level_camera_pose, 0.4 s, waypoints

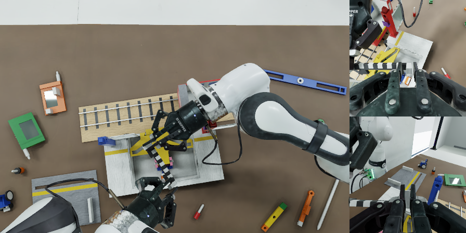R -60 646 21, -83 17 -54, -55 -9 83, 10. L -3 656 -85, 49 78 39, 55 7 -83, 25. Camera 873, 1 99 15, 100 -1 0
R485661255417517446445491583010 L499664229549578539555507417025

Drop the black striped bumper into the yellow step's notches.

R485661255417517446445491583000 L498664228549578538555506417025
